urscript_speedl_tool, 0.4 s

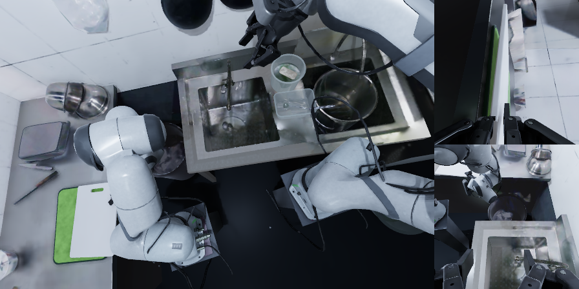R 17 475 376, -60 80 -5, -12 -3 99, 67. L -627 982 1, -67 12 -74, -16 -99 -1, 11. Camera 1024, -12 96 27, 99 12 0

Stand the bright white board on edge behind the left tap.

speedl(in_tool([0.000, 0.000, 0.000, 0.00, 0.00, 0.00]), a=5) # right
rq_move(61) # right
speedl(in_tool([0.020, 0.160, -0.021, 0.00, 0.00, 0.00]), a=5) # left
rq_move(255) # left
